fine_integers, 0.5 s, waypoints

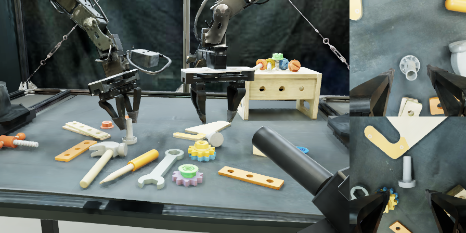R -45 -113 65, 0 1 -100, 38 -92 -1, 52. L -46 82 49, -9 -33 -94, -97 25 0, 41. Camera -755 -118 270, 95 13 -27, 13 -99 0
-4497,-11311,6460,-30741,-6071,-102,5204,-4561,8163,4881,17473,-22533,3057,4110

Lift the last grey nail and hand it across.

-4493,-11308,6460,-30739,-6074,-105,5226,-4318,8734,8634,17473,-22435,2989,4241
